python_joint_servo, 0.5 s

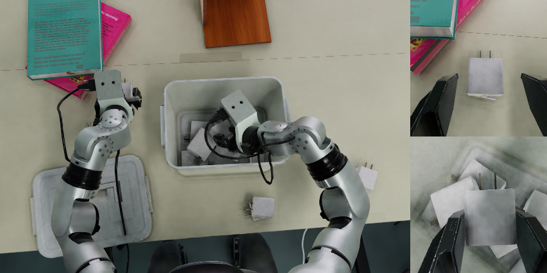R joints -64 -45 27 6 101 74 -29, 323 -46 84, 36 47 -81, 54 -81 -23, 40. L joints -62 38 -25 15 -81 52 47, 428 174 80, 75 4 -66, 8 -100 2, 60. Camera 78 7 918, 28 -1 -96, -5 -100 0
right.servo_j([-1.115, -0.784, 0.476, 0.100, 1.763, 1.296, -0.500])
right.gripper.move(0.040)
left.servo_j([-1.080, 0.665, -0.443, 0.258, -1.418, 0.911, 0.821])
left.gripper.move(0.060)

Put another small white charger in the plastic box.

right.servo_j([-1.115, -0.784, 0.473, 0.102, 1.767, 1.296, -0.496])
right.gripper.move(0.056)
left.servo_j([-1.084, 0.683, -0.525, 0.368, -1.281, 0.845, 0.560])
left.gripper.move(0.061)
